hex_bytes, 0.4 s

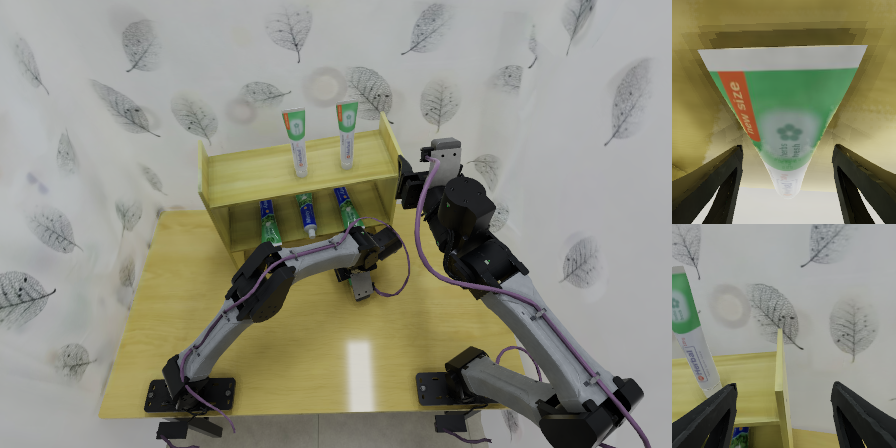R 141 514 504, -19 3 98, 98 6 19, 59. L 17 939 515, -17 89 41, -93 0 -37, 59. Camera 959, -2 82 57, 100 2 0

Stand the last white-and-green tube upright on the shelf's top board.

80080080080080080054880B7FC7FE7F68108056FC
